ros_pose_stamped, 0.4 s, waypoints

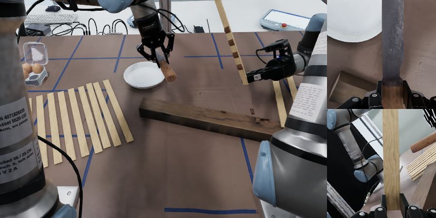R 423 -261 150, -46 89 6, 68 39 -61, 23. L 524 14 149, -11 -28 -95, 31 -92 23, 29. Camera -149 -14 601, 70 3 -71, 2 -100 -3
right_pose: {position: {x: 0.4229, y: -0.2608, z: 0.1496}, orientation: {x: -0.528, y: -0.439, z: -0.155, w: 0.711}}
right_gripper: {position: 0.0230}
left_pose: {position: {x: 0.5242, y: 0.0141, z: 0.1489}, orientation: {x: 0.978, y: 0.147, z: -0.074, w: 0.131}}
left_gripper: {position: 0.0294}

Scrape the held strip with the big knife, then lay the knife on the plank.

right_pose: {position: {x: 0.4229, y: -0.2608, z: 0.1495}, orientation: {x: -0.528, y: -0.438, z: -0.155, w: 0.711}}
right_gripper: {position: 0.0000}
left_pose: {position: {x: 0.4218, y: -0.1087, z: 0.1929}, orientation: {x: 0.909, y: 0.265, z: -0.137, w: 0.290}}
left_gripper: {position: 0.0002}
